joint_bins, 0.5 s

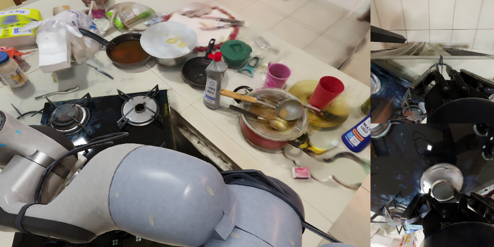R joints 52 59 18 -60 -19 126 8, 376 393 76, 7 13 -99, -89 46 0, 69. L joints 11 31 20 -108 -14 136 84, 547 649 79, -2 1 -100, 70 71 0, 30. Camera 148 2 748, 55 2 -84, 4 -100 0

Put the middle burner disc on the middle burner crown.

128 128 128 127 128 128 128 164 131 135 125 129 126 134 129 87
